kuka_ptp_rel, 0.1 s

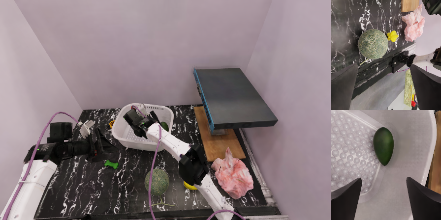R joints 47 138 135 -54 44 11, 462 14 162, 78 -19 -60, 14 -87 46, 68. L joints 2 68 70 -58 46 -24, 251 187 268, 44 -69 -58, 0 -65 76, 79. Camera -68 -53 856, 69 0 -73, -3 -100 -3

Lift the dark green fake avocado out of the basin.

R: PTP_REL {A1 -0.70, A2 1.15, A3 -0.52, A4 1.82, A5 -0.25, A6 -1.21}
R: GRIP(67.1)
L: GRIP(79.4)
